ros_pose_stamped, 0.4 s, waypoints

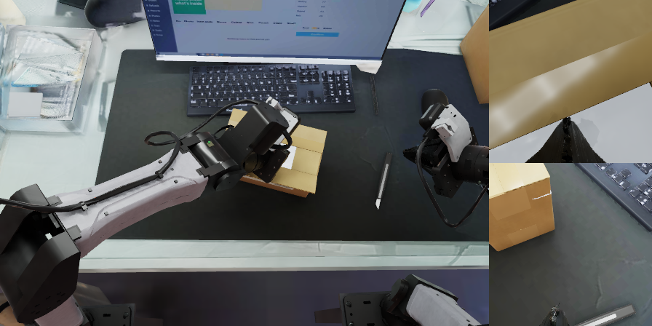R 251 -311 212, 49 51 -71, 72 -69 0, 0. L 313 -80 128, 46 -44 -77, -68 -73 1, 0. Camera -5 -3 813, 39 -3 -92, -5 -100 1
right_pose: {position: {x: 0.2512, y: -0.3114, z: 0.2118}, orientation: {x: -0.850, y: -0.363, z: -0.352, w: 0.150}}
right_gripper: {position: 0.0000}
left_pose: {position: {x: 0.3131, y: -0.0799, z: 0.1280}, orientation: {x: 0.876, y: -0.342, z: 0.315, w: 0.127}}
left_gripper: {position: 0.0000}

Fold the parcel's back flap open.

right_pose: {position: {x: 0.2513, y: -0.3114, z: 0.2115}, orientation: {x: -0.850, y: -0.363, z: -0.351, w: 0.151}}
left_pose: {position: {x: 0.3212, y: -0.0834, z: 0.1322}, orientation: {x: 0.868, y: -0.340, z: 0.338, w: 0.132}}
